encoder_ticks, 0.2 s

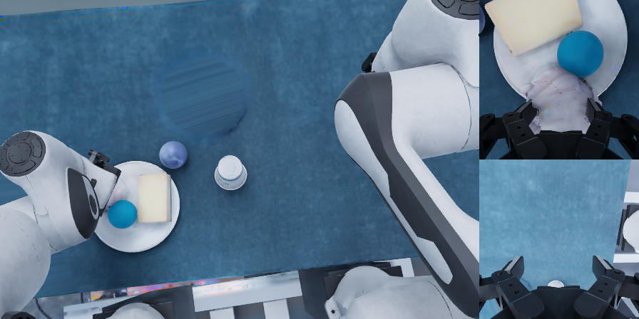R joints 0 -40 1 -154 -1 112 46, 323 -246 300, -4 -2 -100, -100 -1 4, 85. L joints 21 -8 -16 -171 -8 162 87, 315 291 73, 0 0 -100, -87 49 0, 63. Camera 125 10 994, 22 -3 -97, -15 -99 0
2052,1598,2061,297,2040,3320,2567,85,2292,1952,1861,106,1957,3895,3039,63

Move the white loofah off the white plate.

2052,1598,2061,297,2040,3320,2567,85,2292,1946,1863,102,1953,3893,3044,22
